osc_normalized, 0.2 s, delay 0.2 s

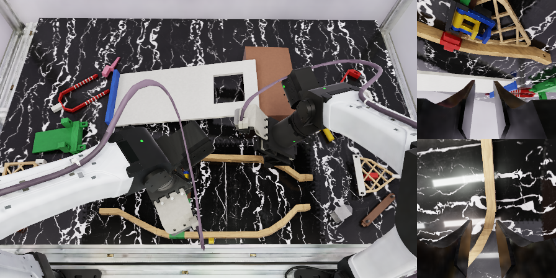R 281 -163 45, -3 51 -86, 99 -11 -10, 30. L 242 82 100, 25 1 -97, -42 90 -10, 23. Camera -10 -11 724, 45 -1 -89, 0 -100 1

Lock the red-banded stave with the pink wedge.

[0.006, 0.011, 0.006, -0.005, -0.001, 0.000, 0.30, 0.199, 0.137, 0.004, -0.133, 0.009, 0.391, 0.46]
